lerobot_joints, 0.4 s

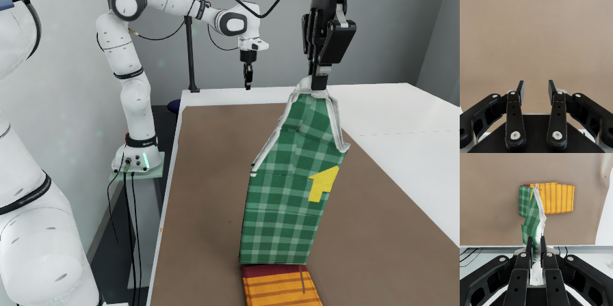R joints 28 -11 -22 -82 -5 72 6, 457 -384 477, 1 0 -100, 0 -100 0, 12. L joints 2 -13 6 -125 1 113 13, 478 516 201, 0 0 -100, -3 -100 0, 41. Camera 297 -800 595, 7 87 -49, 100 -8 0
{"right_j1.pos": 27.8, "right_j2.pos": -11.0, "right_j3.pos": -21.7, "right_j4.pos": -81.9, "right_j5.pos": -4.8, "right_j6.pos": 72.2, "right_j7.pos": 6.2, "right_grip.pos": 14, "left_j1.pos": 2.3, "left_j2.pos": -12.9, "left_j3.pos": 6.2, "left_j4.pos": -124.9, "left_j5.pos": 1.1, "left_j6.pos": 113.2, "left_j7.pos": 13.0, "left_grip.pos": 46}

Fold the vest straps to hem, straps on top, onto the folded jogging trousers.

{"right_j1.pos": 27.6, "right_j2.pos": -10.6, "right_j3.pos": -22.5, "right_j4.pos": -81.7, "right_j5.pos": -5.0, "right_j6.pos": 72.0, "right_j7.pos": 4.1, "right_grip.pos": 0, "left_j1.pos": 2.3, "left_j2.pos": -12.9, "left_j3.pos": 6.2, "left_j4.pos": -124.9, "left_j5.pos": 1.1, "left_j6.pos": 113.3, "left_j7.pos": 13.0, "left_grip.pos": 46}
